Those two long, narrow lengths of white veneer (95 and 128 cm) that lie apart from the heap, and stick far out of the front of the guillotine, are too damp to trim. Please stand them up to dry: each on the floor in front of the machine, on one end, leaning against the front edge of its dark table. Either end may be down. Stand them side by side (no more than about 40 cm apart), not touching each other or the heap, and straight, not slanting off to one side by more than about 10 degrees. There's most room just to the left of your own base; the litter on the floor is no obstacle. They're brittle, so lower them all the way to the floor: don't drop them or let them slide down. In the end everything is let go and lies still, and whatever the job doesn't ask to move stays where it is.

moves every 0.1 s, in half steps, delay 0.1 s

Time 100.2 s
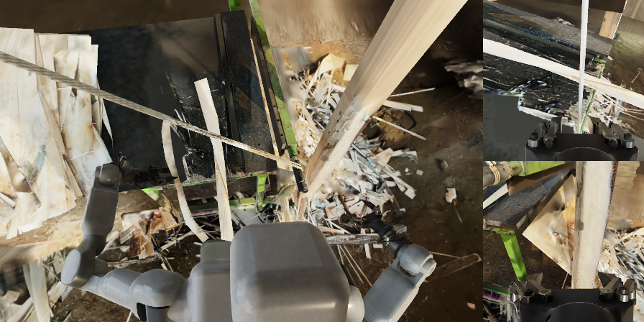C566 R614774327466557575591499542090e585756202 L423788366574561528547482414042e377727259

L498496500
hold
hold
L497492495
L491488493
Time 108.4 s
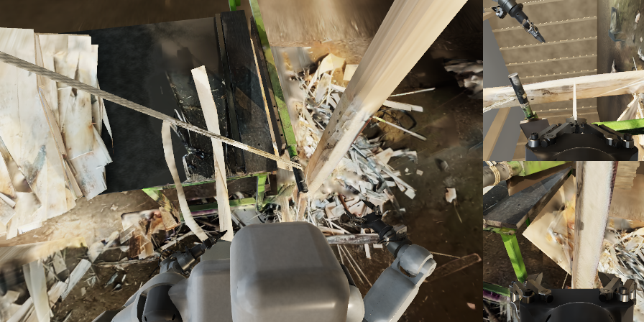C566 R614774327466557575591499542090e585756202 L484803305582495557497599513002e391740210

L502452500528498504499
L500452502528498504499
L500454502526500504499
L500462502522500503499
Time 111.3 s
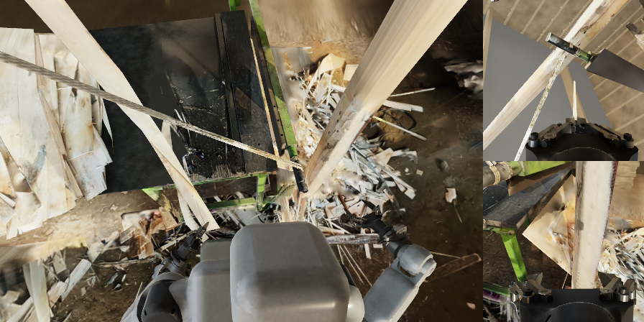C566 R614774327466557575591499542090e585756202 L465763307558455568470566569002e397736195

L432490493497466481499
L433494491495468481499e578502440
L433496489495468479499e593504436
L429498491496466477499
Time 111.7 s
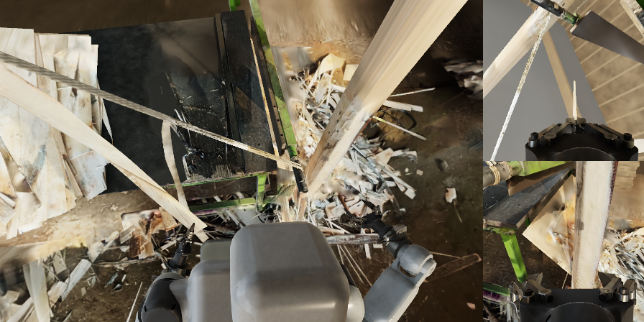C566 R614774327466557575591499542090e585756202 L449761305529450582463573558002e413736182

L431500491494470475499
L431502489494472475499e574500465
L431502487496472473499e580500468
L425504488496470473499
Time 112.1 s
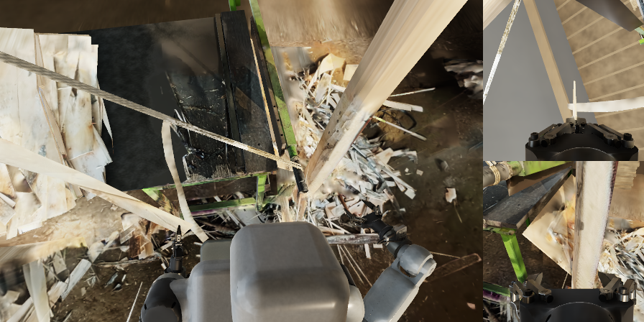C566 R614774327466557575591499542090e585756202 L436762304505450587466581548002e426736175

L427506488498474473499
L459504493499486484499
L459504493499486484499
L439508490500478476499
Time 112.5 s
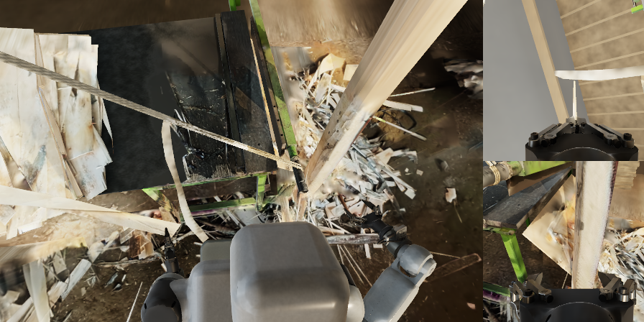C566 R614774327466557575591499542090e585756202 L423763302483452586472586542002e435736172

L459506493501484482499
L460506496501486482499
L438508494500480474499e502502500
L432512495503478470499e499504504
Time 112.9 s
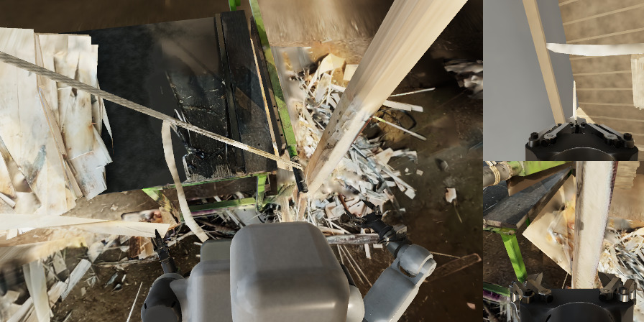C566 R614774327466557575591499542090e585756202 L410765300460458581482591538002e440737171

L439512500503480470499
L439516504505480466499
L440514507507480467499
L443514513509484467499e479520519
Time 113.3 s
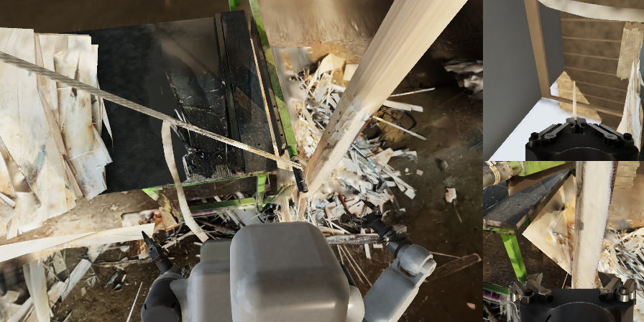C566 R614774327466557575591499542090e585756202 L398769300442466574496592539002e441739173

L445514516512486465499e464520521
L455514525513490468499
L457518528516488466499
L459518528517488466499e487532532
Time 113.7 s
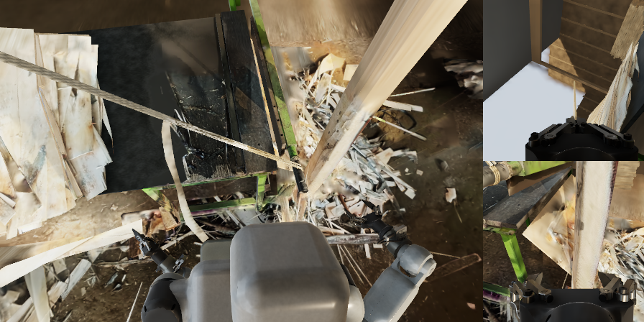C566 R614774327466557575591499542090e585756202 L386773303427477564514587547002e439744177

L463516529517488468499e476530535
L470514534517490470499
L474516534517490468499
L476514535519488467499e495534542
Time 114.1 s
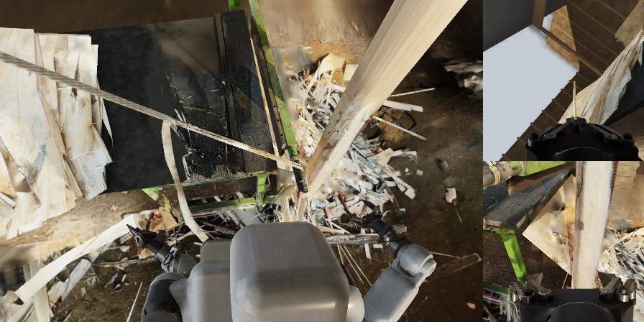C566 R614774327466557575591499542090e585756202 L378778308417489555529576558002e439751184

L476512537519486469499e487534546
L481510542517488470499
L482512540517488468499
L481512542517486468499e499536559
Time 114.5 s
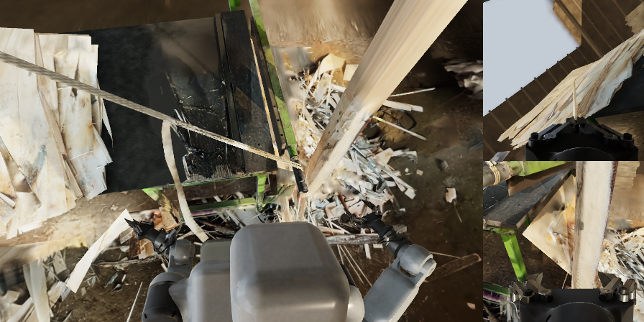C566 R614774327466557575591499542090e585756202 L373782315411504546539560570002e440758194

L479512545517484470499e487536567
L479508553517482470499
L477514555515480470499
L474514561513480472499e495536598
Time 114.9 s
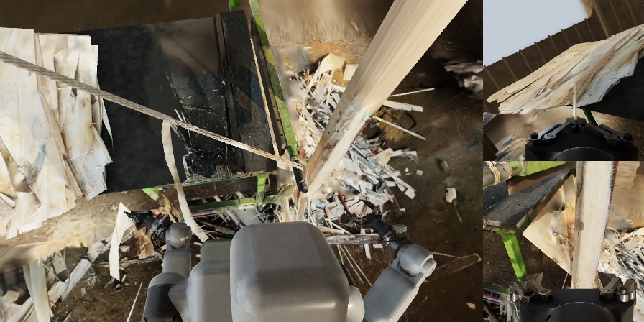C566 R614774327466557575591499542090e585756202 L369786324409521535541542581002e441766208

L470516562511480471499e477528604
L479504545506490485499
L477508543506490485499
L470520548503486480499e479508580
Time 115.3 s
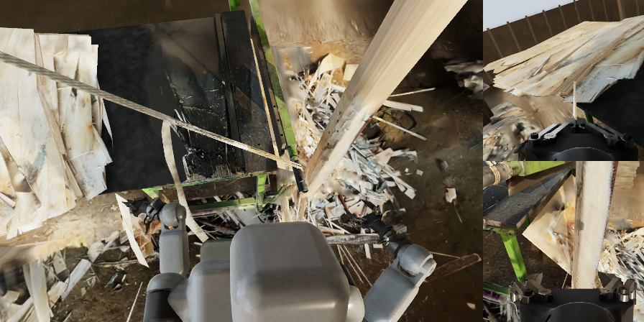C566 R614774327466557575591499542090e585756202 L364788335410534526537529588002e440771226

L469512556505486481499e466504586
L479502531503494492499
L484508524501496494499
L482514525499496492499
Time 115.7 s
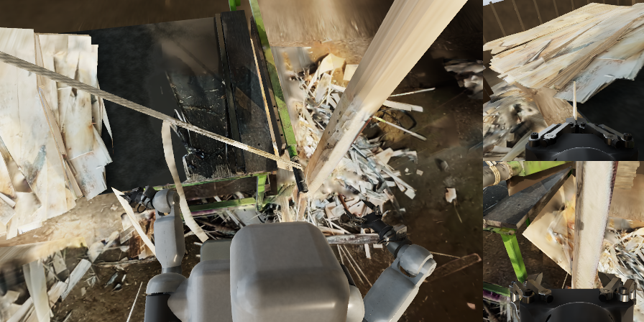C566 R614774327466557575591499542090e585756202 L359791342412543521533523591002e437772239

L481508527502494490499e472494538
L486508522501496492499e467492527
L487502520501498496499
L492504515501498496499
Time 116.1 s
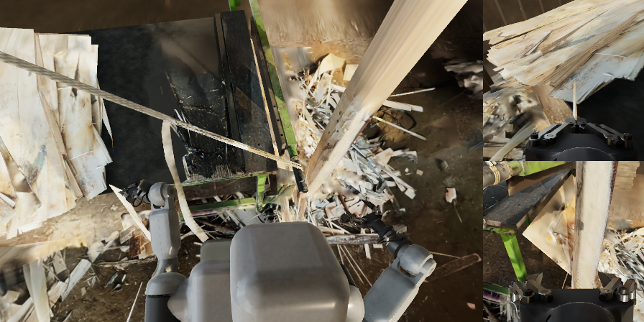C566 R614774327466557575591499542090e585756202 L356793347414548518531521593002e433771246

L494504509
L494504509501498496499e480494509
L492506511e476494512
L488500514502498498499
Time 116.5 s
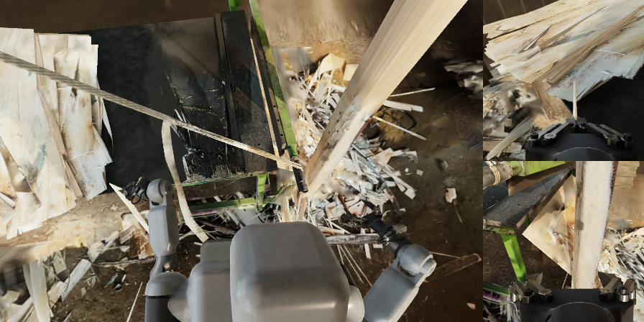C566 R614774327466557575591499542090e585756202 L355794349415551517530520593002e431771249

L494504511
L497502506
hold
hold
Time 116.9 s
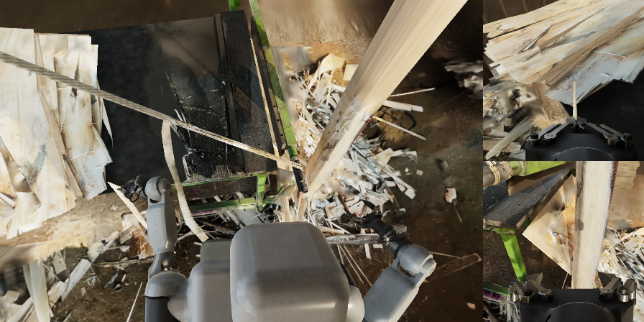C566 R614774327466557575591499542090e585756202 L353794351416551516529519594002e430770251

hold
L502506502
L502510502
L502514502
L502514502
L500514500
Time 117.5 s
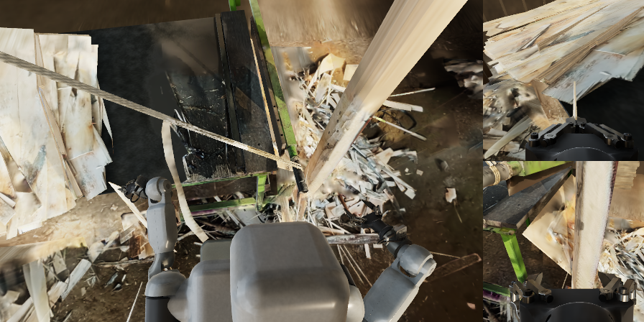C566 R614774327466557575591499542090e585756202 L354796351416551516529519594002e430770251

L500512498e485496496
L501512496e485496496
L501512496
L500500500
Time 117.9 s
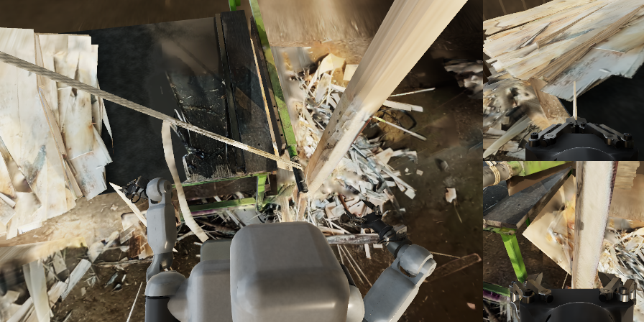C566 R614774327466557575591499542090e585756202 L354798351416551517529518594002e428770250

hold
hold
hold
hold
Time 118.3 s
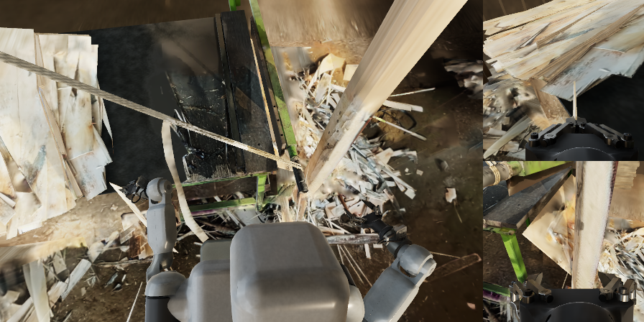C566 R614774327466557575591499542090e585756202 L354798351416551516530519594002e428770250

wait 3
L500500502502500500514
L499502504502500500505
L498504510500500500510
L498504514500500500507
L499502518502500500516
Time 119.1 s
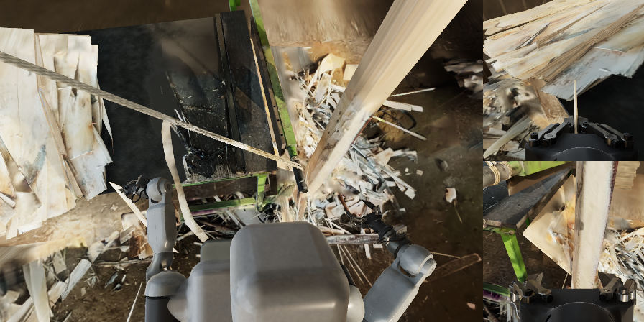C566 R614774327466557575591499542090e585756202 L353798352416551516529519594010e428770251

L499504518500500500511
L499504516500500500509
L500502514
L511498508500502500514
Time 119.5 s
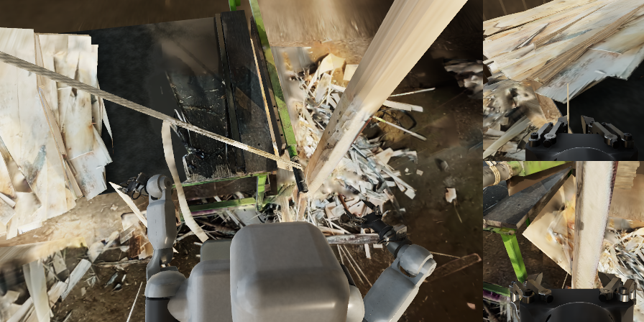C566 R614774327466557575591499542090e585756202 L353799355416551516529519594025e428770253

L520492501500502500513
L536480492502506500515
L549472485502510500509
L556466477500516500515
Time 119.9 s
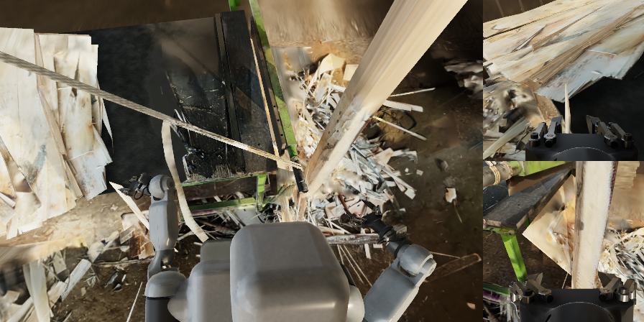C566 R614774327466557575591499542090e585756202 L357796354416551518532519593041e429770251

L561460471500520498511
L548464465502520500532
L531472470504516501527e470490434
L520482475502514500517e464486446
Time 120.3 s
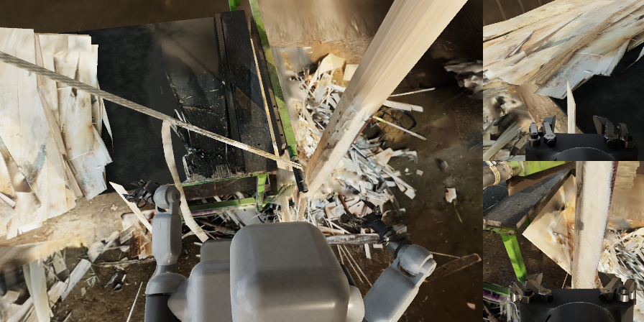C566 R614774327466557575591499542090e585756202 L368789348419551529544519588069e429771239

L515482480500510500500
L517488484500508500500
L510490487502506500500
L508492489502506500510e478488474
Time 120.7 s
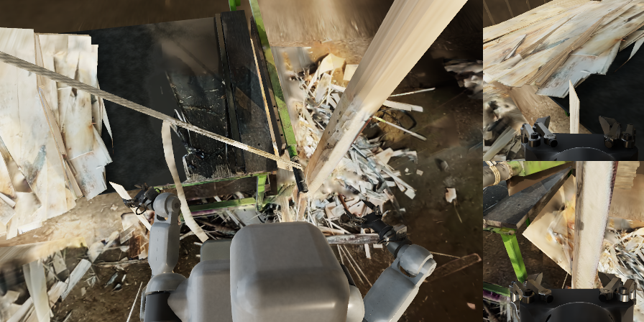C566 R614774327466557575591499542090e585756202 L371786344421551535550519585079e424768231

L508492489500506500510e475488478
L508492489500506500507
L510494489500506500500
L507496493
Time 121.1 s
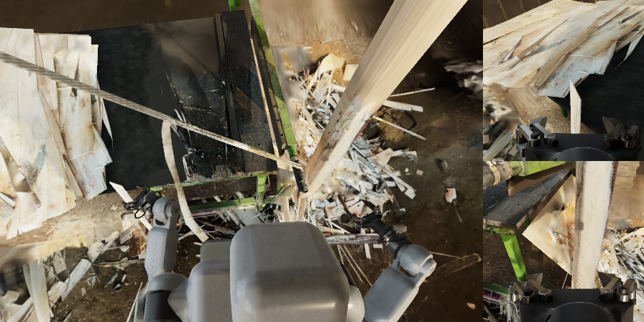C566 R614774327466557575591499542090e585756202 L372785342423551538553519583089e421767227

L503498496
L502498500e488494496
Le488494496
hold
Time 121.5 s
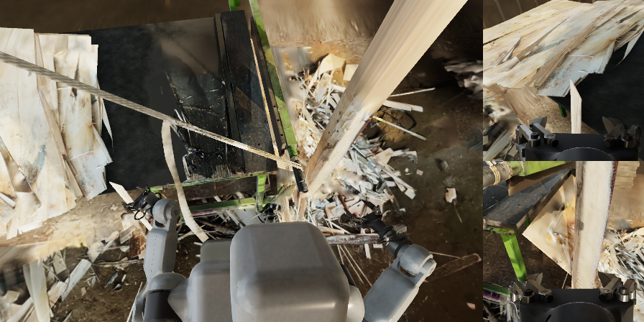C566 R614774327466557575591499542090e585756202 L372785342423551538554519582089e420766225

hold
hold
hold
hold
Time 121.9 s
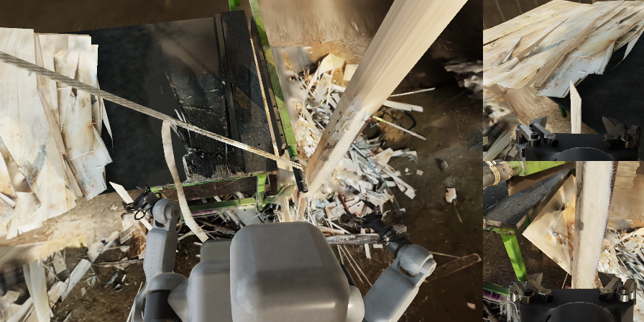C566 R614774327466557575591499542090e585756202 L373785342423551539554519582089e420766225

hold
hold
hold
hold
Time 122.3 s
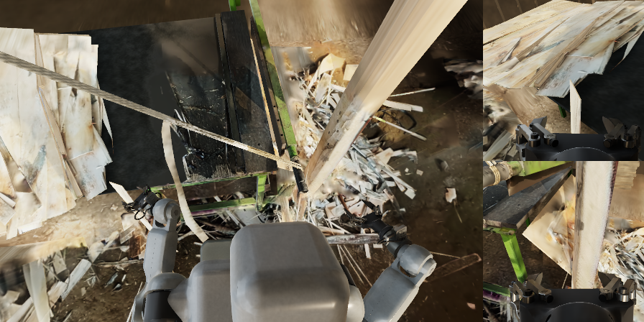C566 R614774327466557575591499542090e585756202 L373785342423551539554519582089e420766225

hold
hold
hold
hold
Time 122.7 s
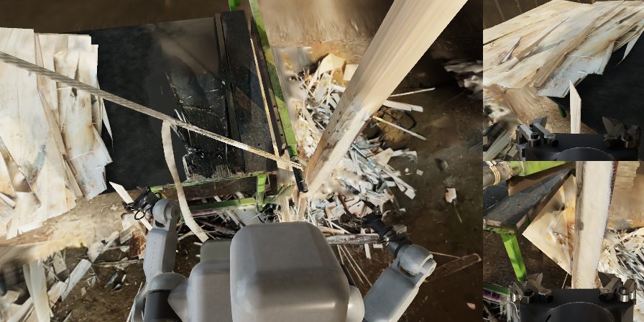C566 R614774327466557575591499542090e585756202 L373785342423551539554519582089e420766225

done
